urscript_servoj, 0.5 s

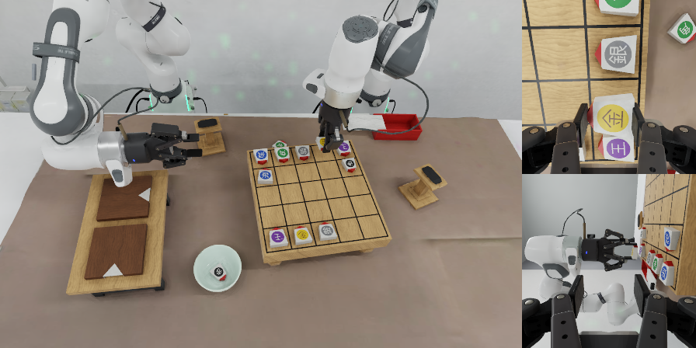R joints -14 11 6 -122 81 82 -43, 516 -198 251, -8 100 0, 0 0 -100, 53. L joints -48 -7 12 -122 0 116 50, 437 134 174, -1 -3 -100, -99 -13 2, 44. Camera 1052 -54 873, -59 1 -81, 0 100 2
servoj([-0.2507, 0.1923, 0.1017, -2.1230, 1.4091, 1.4294, -0.7505]) # right
rq_move(102) # right
servoj([-0.8295, -0.1255, 0.2010, -2.1341, -0.0006, 2.0245, 0.8663]) # left
rq_move(128) # left

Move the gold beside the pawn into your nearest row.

rq_move(103) # right
servoj([-0.8290, -0.1266, 0.1890, -2.1955, 0.0327, 2.0773, 0.8180]) # left
rq_move(243) # left
